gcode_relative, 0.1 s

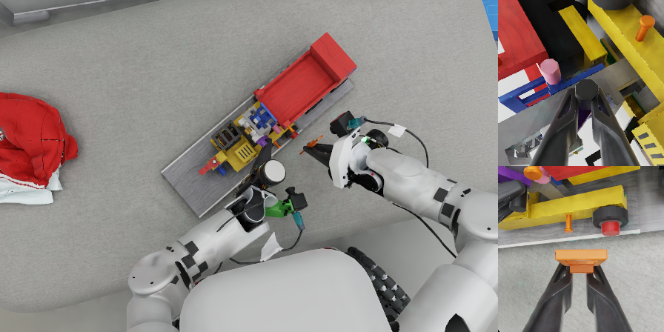R 295 -135 83, 50 59 -63, 43 -81 -40, 9. L 310 -60 75, 79 -43 -43, -22 44 -87, 10. Camera 204 9 1023, 9 -3 -100, -22 -97 1

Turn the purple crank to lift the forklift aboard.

T1 G91 G1 X0.0 Y0.0 Z0.0 A0.0 B0.0 C0.0 S0.0
T2 G91 G1 X-0.7 Y0.8 Z-0.8 A0.0 B0.0 C0.0 S0.0
